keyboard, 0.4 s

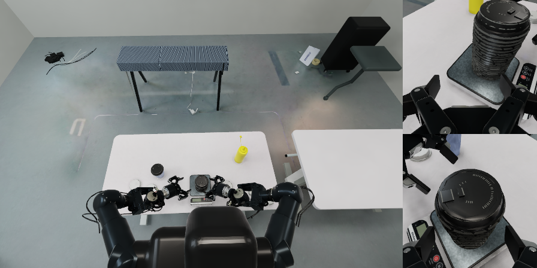R 41 1125 275, -65 66 37, 49 0 87, 87. L -82 1146 288, 69 56 45, 55 -1 -83, 87. Camera 1252, 1 87 49, 100 -1 0

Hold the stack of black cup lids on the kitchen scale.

R> d1 f21 i2 j4 L> a40 r18 w17 k2 q2 j3
